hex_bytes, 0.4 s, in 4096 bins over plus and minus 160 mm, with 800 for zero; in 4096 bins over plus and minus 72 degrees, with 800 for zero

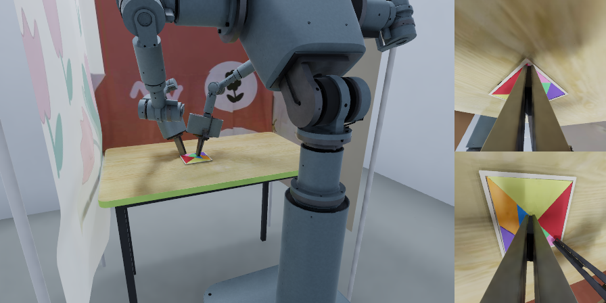R -136 423 1215, -25 96 -10, -90 -27 -35, 0. L -213 426 1238, 32 94 -13, 39 -1 92, 0. Camera 448, 0 32 95, 100 0 0

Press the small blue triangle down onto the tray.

8077EC832800800800FFF800800800800800800FFF
